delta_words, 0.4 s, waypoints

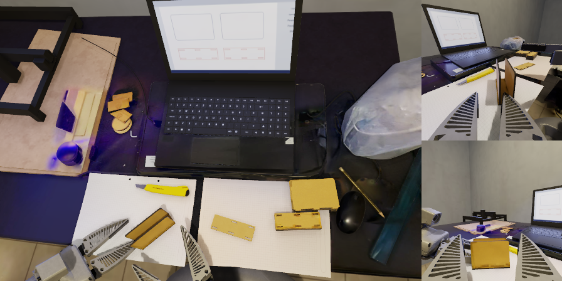R -214 712 81, -62 -6 79, 79 2 62, 115. L -321 793 129, 74 33 59, 61 5 -79, 50. Camera 812, -13 90 42, 99 15 0

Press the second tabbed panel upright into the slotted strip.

R right 6 up 4 away 1 tipaway 1 open 1 L down 4 near 2 tipaway 0 open 1
